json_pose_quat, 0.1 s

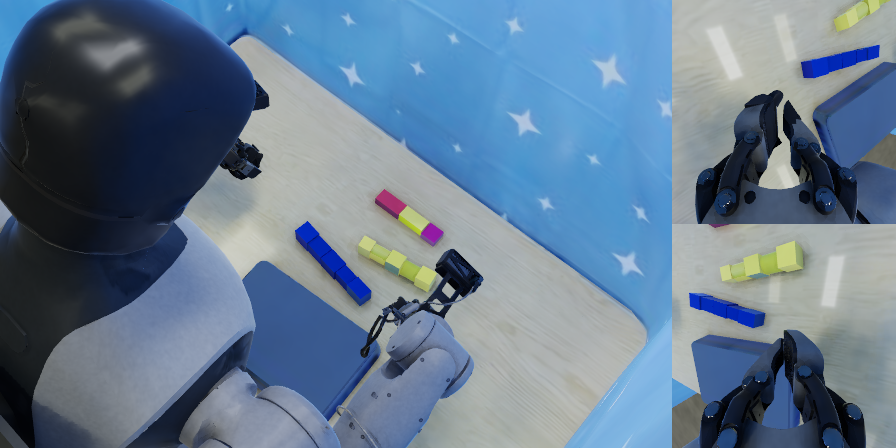R 370 -155 112, 43 42 -80, 10 -90 -42, 0. L 377 222 117, 34 -51 -79, -30 -85 43, 0. Camera -100 -433 1369, 35 33 -88, 69 -72 0
{"right": {"position": [0.370, -0.155, 0.112], "rotation": [0.221, -0.948, -0.002, -0.228], "gripper": 0.000}, "left": {"position": [0.377, 0.222, 0.117], "rotation": [0.250, 0.941, -0.103, 0.205], "gripper": 0.000}}

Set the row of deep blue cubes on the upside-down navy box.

{"right": {"position": [0.355, -0.129, 0.086], "rotation": [0.270, -0.948, 0.010, -0.170]}, "left": {"position": [0.382, 0.195, 0.086], "rotation": [0.285, 0.943, -0.101, 0.138]}}
